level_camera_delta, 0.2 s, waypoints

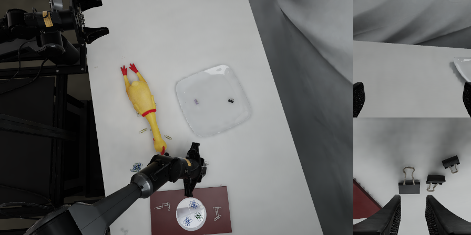R 84 716 -38, 51 86 -6, 16 -3 99, 25. L -233 561 429, 95 18 26, 27 -5 -96, 100. Camera 757, 0 98 19, 100 0 0

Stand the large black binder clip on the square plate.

R498504497496500501499 L500500500
